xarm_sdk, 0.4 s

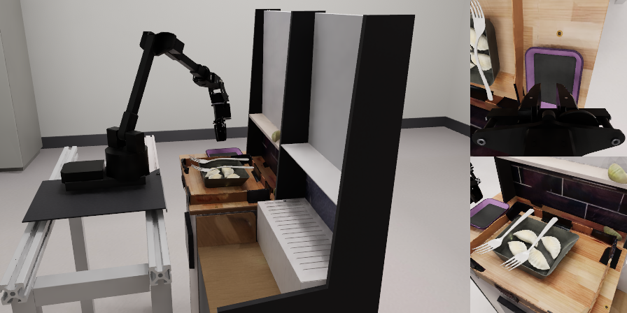R 274 207 64, 3 -34 -94, -3 94 -34, 18. Camera 45 -1062 451, 20 92 -33, 98 -21 0
arm.set_servo_cartesian([273.8, 207.3, 63.5, -160.0, 1.1, -177.8])
arm.set_gripper_position(277)

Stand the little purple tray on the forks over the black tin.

arm.set_servo_cartesian([277.7, 226.3, 53.7, -154.8, 0.7, -178.0])
arm.set_gripper_position(293)
